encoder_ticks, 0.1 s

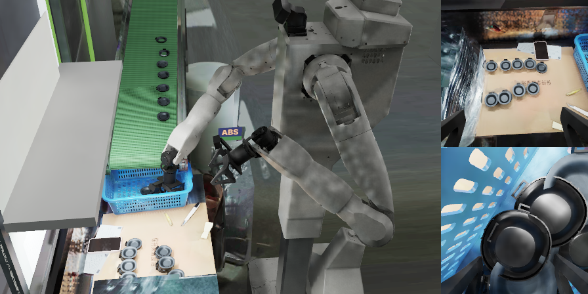R joints -50 -33 94 65 -66 -45 1, 572 -166 34, 10 10 -99, 66 -75 -1, 67. L joints -24 34 -1 -151 70 54 -59, 383 241 474, 79 1 -61, 1 -100 -1, 89. Torso joints -106. Base. Head -6 61. Camera 434 1464 1418, -5 -82 -56, -100 6 0
1477,1668,3117,2787,1300,1531,2062,67,1776,2437,2036,332,2849,2666,1371,89,-106,0,0,2048,1983,2737

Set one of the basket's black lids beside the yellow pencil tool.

1477,1668,3118,2789,1300,1528,2062,62,1776,2437,2036,332,2849,2666,1371,89,-106,0,0,2048,1983,2738
